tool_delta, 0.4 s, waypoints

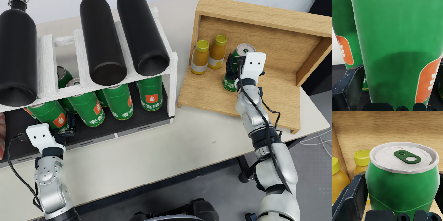R 227 509 479, 9 5 99, 100 1 -9, 66. L -308 556 303, -21 5 98, 98 -1 21, 78. Camera 681, 0 87 50, 100 0 0

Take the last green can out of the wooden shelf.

R527498500501504500486 L501504479499500502501
